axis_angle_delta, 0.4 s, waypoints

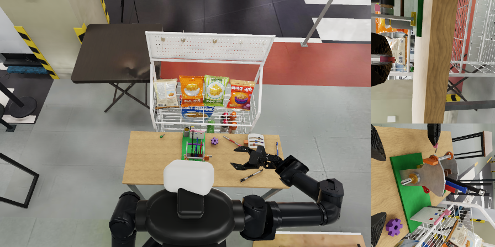R 368 -252 146, 32 83 -46, 93 -36 1, 80. L 306 78 58, 93 21 -29, -22 97 -1, 11. Camera -112 20 1347, 50 -1 -86, 0 -100 1

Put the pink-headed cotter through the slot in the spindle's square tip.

right position: 0.0 0.0 0.0; gripper: 8.0
left position: 3.9 1.2 9.2; rotation: 0.67 -0.68 -0.29 25.8; gripper: 0.0
